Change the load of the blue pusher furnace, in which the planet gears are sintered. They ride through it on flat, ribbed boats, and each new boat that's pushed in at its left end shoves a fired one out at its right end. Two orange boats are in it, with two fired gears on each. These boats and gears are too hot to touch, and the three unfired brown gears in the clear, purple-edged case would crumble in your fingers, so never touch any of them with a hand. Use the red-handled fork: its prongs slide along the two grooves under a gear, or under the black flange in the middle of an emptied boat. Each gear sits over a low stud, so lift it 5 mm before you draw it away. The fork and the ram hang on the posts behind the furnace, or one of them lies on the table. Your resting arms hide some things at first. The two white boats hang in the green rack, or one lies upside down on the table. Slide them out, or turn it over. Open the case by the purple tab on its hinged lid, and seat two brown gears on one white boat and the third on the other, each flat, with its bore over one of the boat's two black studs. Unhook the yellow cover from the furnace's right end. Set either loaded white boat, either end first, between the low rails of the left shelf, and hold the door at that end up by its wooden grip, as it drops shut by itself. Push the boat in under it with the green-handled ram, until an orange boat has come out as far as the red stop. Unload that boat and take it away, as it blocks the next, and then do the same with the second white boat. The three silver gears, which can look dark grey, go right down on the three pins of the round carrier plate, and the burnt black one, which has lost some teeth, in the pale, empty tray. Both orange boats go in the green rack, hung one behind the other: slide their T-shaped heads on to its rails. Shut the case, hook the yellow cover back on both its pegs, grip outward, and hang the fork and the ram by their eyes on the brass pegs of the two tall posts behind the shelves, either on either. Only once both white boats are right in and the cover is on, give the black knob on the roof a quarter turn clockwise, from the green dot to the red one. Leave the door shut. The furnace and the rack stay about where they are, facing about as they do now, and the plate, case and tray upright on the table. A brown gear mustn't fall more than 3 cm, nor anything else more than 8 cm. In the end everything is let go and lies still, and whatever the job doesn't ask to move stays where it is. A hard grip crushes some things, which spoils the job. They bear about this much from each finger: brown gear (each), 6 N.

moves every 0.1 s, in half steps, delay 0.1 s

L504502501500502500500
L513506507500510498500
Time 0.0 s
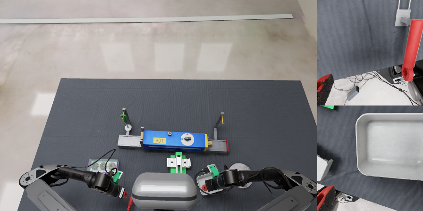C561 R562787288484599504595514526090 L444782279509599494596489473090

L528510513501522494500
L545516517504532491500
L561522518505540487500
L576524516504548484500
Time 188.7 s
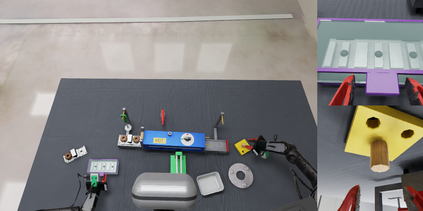C561 R622799349455582536437500422042 L414803307501558582600501498045

hold
L499492494
L499482485
L497484485
L496482483
L496478481
L497484485
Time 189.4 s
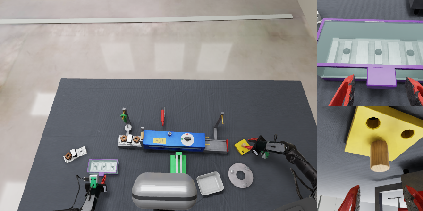C561 R622799349455582536437500422042 L414800304502558582600501498045

L497484485
L498480481
L499484485
L496494493
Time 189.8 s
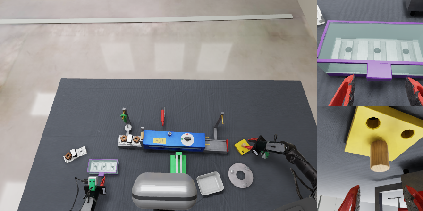C561 R622799349455582536437500422042 L414797301501558582600501498045

L499498498
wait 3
L500498502
L502498509497502503500
L508496520496504507500
L515492534496504507500
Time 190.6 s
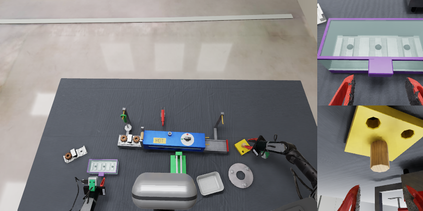C561 R622799349455582536437500422042 L414797301500560580600505496045

L523488544494508507500
L531482552494512509500
L536474556493516511500
L544468557493520511500
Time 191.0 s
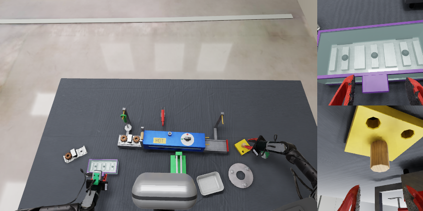C561 R622799349455582536437500422042 L418797308500567574598513487045

L549460556493524511500
L551454553493526511500
L552450549495530511500
L554446541497532512500
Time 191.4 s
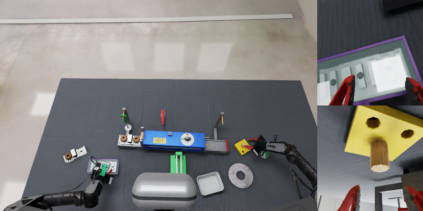C561 R622799349455582536437500422042 L426791315507574567592521467045

L550446534495532511500
L547448527495532511500
L540450524500528510500
L533456516500524508500
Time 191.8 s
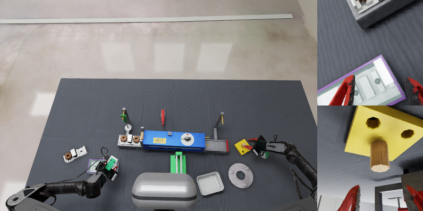C561 R622799349455582536437500422042 L434785318513579560582526449045

L524466512500518508500
L516476510501512504500
L511486507502506500500
L505492505
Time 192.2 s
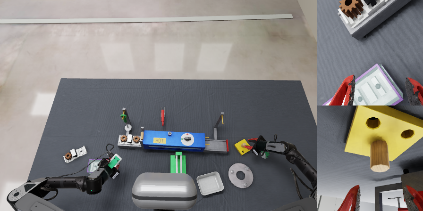C561 R622799349455582536437500422042 L437780319515580558574530440045

L503494503
L503496503
L503496503
L503496503
L504496501
hold
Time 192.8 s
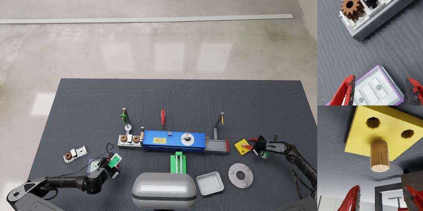C561 R622799349455582536437500422042 L437779319515580558574530440045

L502500500
L501500504501502502500
L500502508501506504500
L500502510502510509500
L499502514502512511500
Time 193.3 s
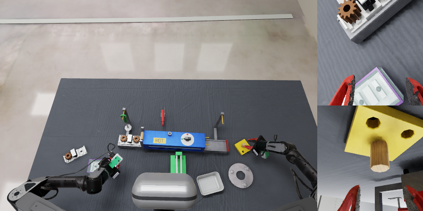C561 R622799349455582536437500422042 L438779320516580558570532436045

L497502520503514513500
L497500524505516515500
L500500525504518517500
L500502529504520517500
